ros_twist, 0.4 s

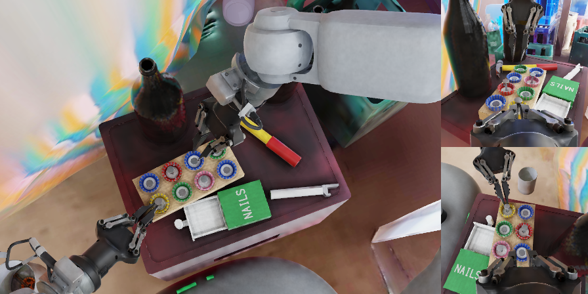R 389 -79 443, -13 48 -87, 97 26 0, 16. L 336 22 406, 44 -78 -44, -87 -49 0, 4. Camera 136 -25 1389, 25 -10 -96, -36 -93 0

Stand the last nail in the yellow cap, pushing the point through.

right_twist: {linear: {x: 0.000, y: 0.000, z: 0.000}, angular: {x: 0.00, y: 0.00, z: 0.00}}
right_gripper: {position: 0.000}
left_twist: {linear: {x: 0.002, y: 0.001, z: 0.000}, angular: {x: 0.00, y: 0.00, z: 0.00}}
left_gripper: {position: 0.016}
